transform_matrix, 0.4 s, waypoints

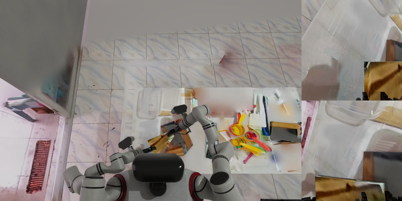R 286 -108 60, -17 40 -90, 35 -83 -44, 37. L 190 17 55, 25 -53 -81, 34 -74 58, 27. Camera 52 21 1254, 36 0 -93, -2 -100 -1
right matrix: 0.919 0.354 -0.172 0.286 0.394 -0.826 0.403 -0.108 0.001 -0.438 -0.899 0.060; gripper: 0.037
left matrix: 0.908 0.336 0.249 0.190 0.418 -0.740 -0.527 0.017 0.007 0.583 -0.813 0.055; gripper: 0.027

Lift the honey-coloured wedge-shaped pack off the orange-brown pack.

right matrix: 0.911 0.362 -0.200 0.242 0.413 -0.804 0.428 -0.021 -0.006 -0.472 -0.881 0.064; gripper: 0.036
left matrix: 0.905 0.328 0.271 0.166 0.425 -0.714 -0.556 0.081 0.011 0.618 -0.786 0.066; gripper: 0.025
